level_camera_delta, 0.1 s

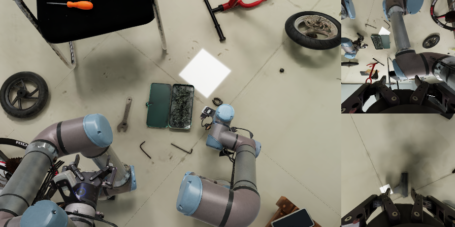R 182 1423 230, 0 100 -1, -92 0 -39, 65. L -269 815 38, -4 59 81, -99 -11 3, 88. Camera 1439, -4 98 20, 100 4 0

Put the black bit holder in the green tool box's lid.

R500504500500500500460 L500500500
